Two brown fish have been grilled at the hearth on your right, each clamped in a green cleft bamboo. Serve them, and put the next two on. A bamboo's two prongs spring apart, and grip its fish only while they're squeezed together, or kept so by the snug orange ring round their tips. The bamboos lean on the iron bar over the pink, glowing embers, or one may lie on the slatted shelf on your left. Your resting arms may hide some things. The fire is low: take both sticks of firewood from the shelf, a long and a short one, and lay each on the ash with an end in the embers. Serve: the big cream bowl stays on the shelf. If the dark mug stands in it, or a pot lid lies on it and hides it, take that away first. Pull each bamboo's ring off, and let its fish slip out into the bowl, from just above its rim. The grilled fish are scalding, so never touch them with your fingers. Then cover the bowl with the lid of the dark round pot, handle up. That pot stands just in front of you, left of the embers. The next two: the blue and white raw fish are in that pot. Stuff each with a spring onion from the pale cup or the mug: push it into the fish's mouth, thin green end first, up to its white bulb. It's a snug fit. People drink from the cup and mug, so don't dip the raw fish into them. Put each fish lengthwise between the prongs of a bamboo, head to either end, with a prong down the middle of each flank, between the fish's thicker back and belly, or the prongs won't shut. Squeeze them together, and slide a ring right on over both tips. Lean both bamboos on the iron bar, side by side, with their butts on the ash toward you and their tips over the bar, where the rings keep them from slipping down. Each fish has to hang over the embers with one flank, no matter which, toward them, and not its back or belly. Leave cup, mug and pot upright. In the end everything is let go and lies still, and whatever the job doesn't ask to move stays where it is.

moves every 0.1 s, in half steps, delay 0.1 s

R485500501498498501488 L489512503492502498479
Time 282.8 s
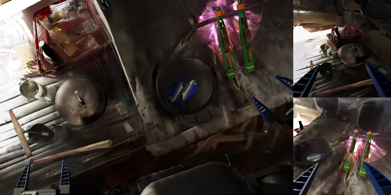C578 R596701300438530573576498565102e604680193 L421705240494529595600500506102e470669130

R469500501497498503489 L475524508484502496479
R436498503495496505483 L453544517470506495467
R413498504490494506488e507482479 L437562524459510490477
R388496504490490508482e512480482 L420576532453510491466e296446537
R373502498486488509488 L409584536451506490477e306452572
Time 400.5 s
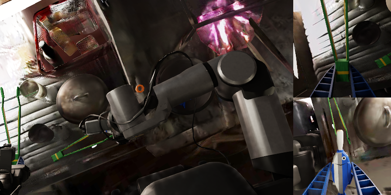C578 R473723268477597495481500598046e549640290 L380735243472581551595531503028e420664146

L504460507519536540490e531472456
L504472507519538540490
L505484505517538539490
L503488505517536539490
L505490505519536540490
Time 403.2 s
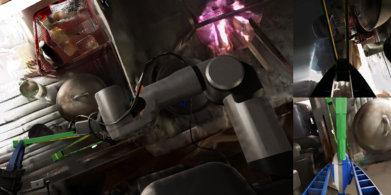C578 R465723267477597495482500598046e542641287 L398716256517507598481598497028e423673150

R455498491e455484481 L575502512
R466498496 L571506511
R484500498 L566510510
R495500497 L560510508e549524491
L553508509e552526496
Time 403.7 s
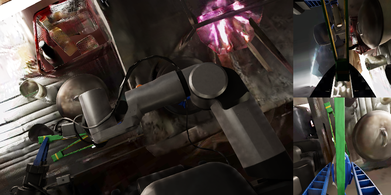C578 R457722266477597495482500598046e534639283 L417718259517507598481598497028e435678145

L545506509
Re496484499 L539504507
Re496484499 L538506505
R501500504 L522502503
L508500500e516508502
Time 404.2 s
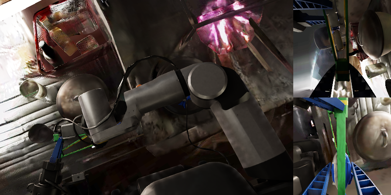C578 R456722265477597495481500598046e533637283 L427719261517506598482598497028e444682144

Le512506503
hold
hold
hold
hold
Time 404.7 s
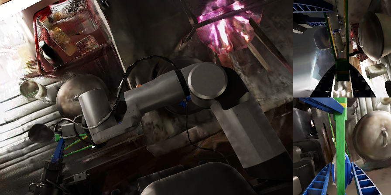C578 R456722265477597495481500598046e533637283 L428720261517506598482598497028e446682144

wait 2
R500498498500502500490
R501494496500504500490
R500496498 L500500500500500498529
L500500500500500498529
L498500501500500500523
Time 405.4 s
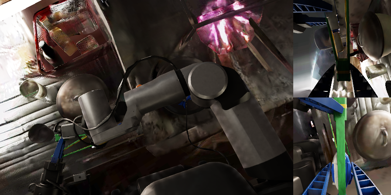C578 R457722265477597496483500599046e533637283 L428719261517506598482598497041e446682144

L498502501500500500505
hold
hold
hold
L516502504499500494500
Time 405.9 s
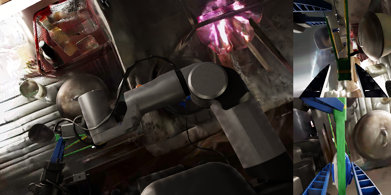C578 R457722265477597496483500599046e533637283 L428720261517506598482598497055e446683144

L531506508501500488500
L552508513504500483500e543522508
L564510516505500479500e554526513
L556508516505500481500
L542508512502500484500
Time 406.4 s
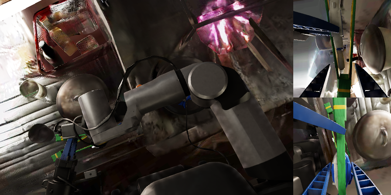C578 R457722265477597496483500599046e533636283 L438721264517501598495600500055e453686146

L523502506500500492469
Re498488500 L508494502500500498469
Re496488499 L500490500500500500460
L500494498500500500470
L500498498500500502473
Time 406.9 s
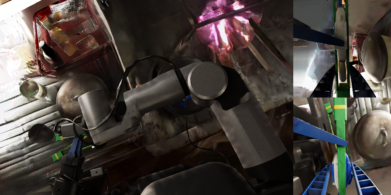C578 R456722265477597496483500599046e533635283 L442720265517499598500600501028e456687146

L500500498500500502473
L500500498500500500473
hold
hold
hold
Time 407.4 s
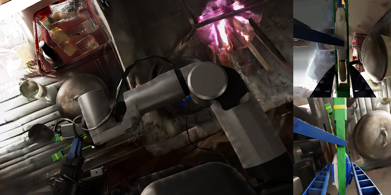C578 R456722265477597496483500599046e533635283 L442720265517500599500600500028e456687146

hold
R500500500500500500518
R500500500500500500518
R500500500500500500515
hold
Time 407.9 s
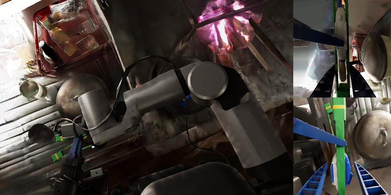C578 R456722265477597496483500599061e533635283 L442720265517500598500600500028e456687146

hold
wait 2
R504486501
R508470502
R523448508501498506500
R538434511501496513500
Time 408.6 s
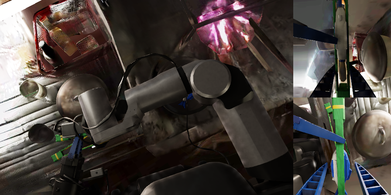C578 R458718265476597496483500599062e538633285 L442720265517500598500600500028e456687146

R573450530505490532494
R597472542505484547494
R625492543503484546491
R626494541503486548494e746536471
R622512540503510538492e714542441
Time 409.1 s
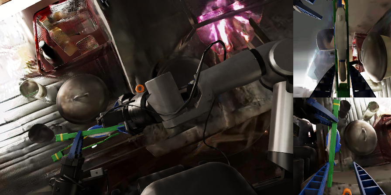C578 R478707275444583496473486595053e576631292 L442720265517500598500600500028e455687146

R617530543501536529495
R589540522499542514500 L498498510495502495490
R569548513496548501500 L497496520490504489490
R536532503496534501500 L499488537484510482490
R523524497496522501500 L498486549476514472490
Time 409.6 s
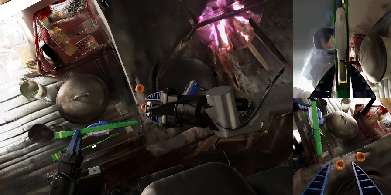C578 R500714285433572519506480598047e610642278 L441720268519505598507600494028e449685147

R508510500498512500500e508530483 L498482561473518467490
R501504494e504518491 L496480567470520464490
R497498495 L496480569468520463490
L496480569468520463490
L495484563471518466490
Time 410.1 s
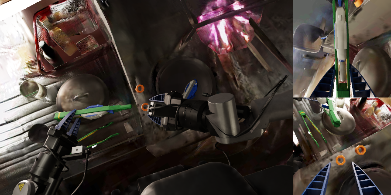C578 R502716285435572523514482597047e612647275 L440717283538521590537586464028e418675159

L492484558474516471490
L496490542482512479490
L494492532489508487490
L501496515493504494490
L499496506
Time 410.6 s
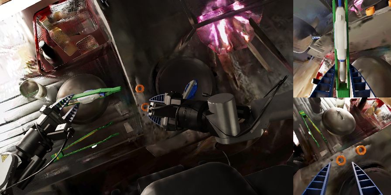C578 R502716285435572523514482597047e612647275 L438714294552528581549568445028e404666177

hold
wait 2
R495514503
R488526505
R486542509
R481548510
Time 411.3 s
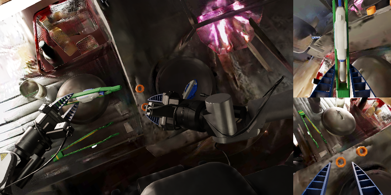C578 R500719286434572523514481597047e610650275 L438714294552528581549568445028e404665178

R484546508
R486538507
R495522505500500500460e496522493
R500510502500500500460e502512492
R502502500500500500467
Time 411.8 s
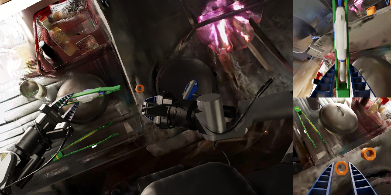C578 R497728288434572523513481597030e607657275 L438714294552528581549568445028e404665178

R502502500500500500473
R502502500500500500473
R501502502500500500473
hold
hold
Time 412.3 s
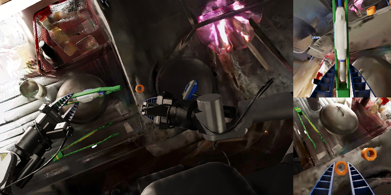C578 R497728288434572522513482597027e607657275 L438714294552528581549568445028e404665178

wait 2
R502486500
R502472500
R493438504497500497490
R490414508495500497490
R480384522493496496490e485428536
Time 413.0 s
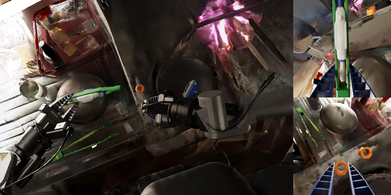C578 R498721288437575521514485598027e607651277 L438714294552528581549568445028e404665178

R482376524487494495490
R475374535487496521490
R479388534485496544490
R495418528483498552490
R498434524483500553490
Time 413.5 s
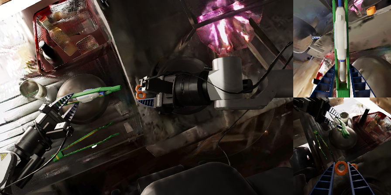C578 R493692292423564505508501600027e611636278 L438714294552528581549568445028e404665178

R502450519482502549490e540548454
R497448520484502550490e529592449
R498458518486502542490e517594455
R501472515487502528490e506574466
R501488506493502513490
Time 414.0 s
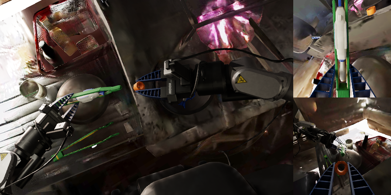C578 R492680295405531498502515599027e619646268 L438714294552528581549568445028e404665178

R500496502
hold
R498498500
R498498500
R497498497
R499498498
hold
R492500498500502508490
R485502501500502516490
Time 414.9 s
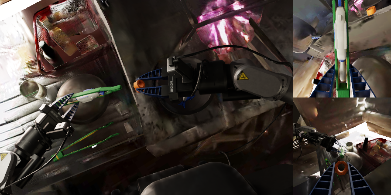C578 R492679296404526498502517599027e618653265 L438714294552528581549568445028e404665178

R477510503499506529490
R470512505499508539490
R467518502497508538490
R468516507496508534490
R472516506495506519490
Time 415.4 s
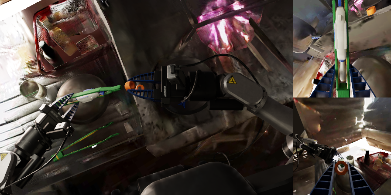C578 R485681296400498502502515599027e610675255 L438714294552528581549568445028e404665178

R476516505497504505490
R487510501
R494502499
hold
hold
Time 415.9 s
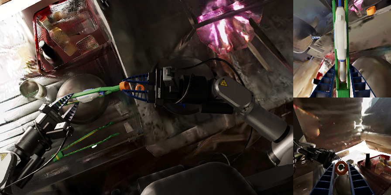C578 R481684296400493504503517598027e604682251 L438714294552528581549568445028e404665178

hold
R492504498
R488508499
R486510499
R484510500
R486510499
R486508499
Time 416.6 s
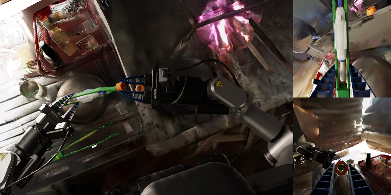C578 R478685296400493504503517598027e602684251 L438714294552528581549568445028e404665178

R492506500
hold
hold
hold
R492506500
R484512498
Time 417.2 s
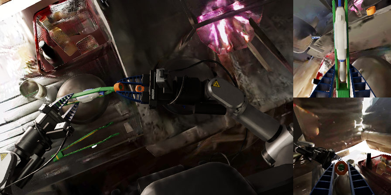C578 R477686296400493504503517598027e600684251 L438714294552528581549568445028e404665178

R476516496
R472518497
R474516498
R478516497
R485510492 L506496499
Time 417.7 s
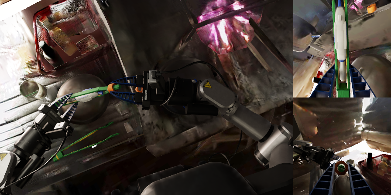C578 R471690296400493505504517598027e596687252 L437715294551529581549568445028e404665178

R492508492 L513494499
R496506491 L517492498
R496506491 L517492498
R496506491 L516490500
R496506493 L516490500
R496506493 L516490500
R498504491 L516490500
R498504491500498500522 L517490498
R498506491500498500522 L517490498
R498504493500498500517 L515492499
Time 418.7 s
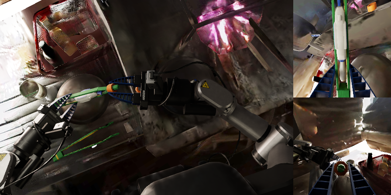C578 R470690296400493505503517599038e594687252 L437714294551529581548568445028e404665178

hold
hold
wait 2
R514492501
R528482503
R552466506
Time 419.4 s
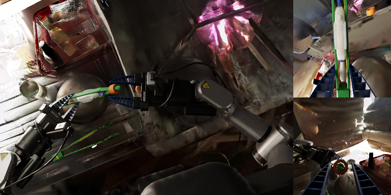C578 R471690295400493504502517599048e596687252 L438714294552528581548568445028e404665178

R568456506
R560462508 L503498505498496493490
R542472506 L508494510494492484490
R517486506496506501500 L518488521487488470490
R498498510491514504500 L524482528483484461490
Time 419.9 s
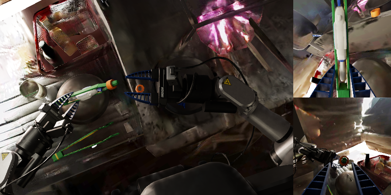C578 R484682297400493505504517598048e605682250 L439713296550527582557561445028e404665179

R480508516482524506500 L529478532480480456490
R471512520475534508500 L531478534478478454490
R464520520470538505500 L533476535479478452490
R460528521463538499500 L533476535479478452490
R464538514464520479500 L535476535477478449490
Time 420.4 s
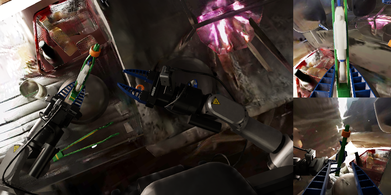C578 R478686304407494536531539587048e604682248 L444708305543523587586519453028e404666183

R468546505466500463500 L533476535477478449490
R480540507477488457500 L532476537479480452490
R481532504480484462500 L532476537479478452490
R488520507486490472500 L532474537479478452490
R491510510494492482500 L535472535479478450490
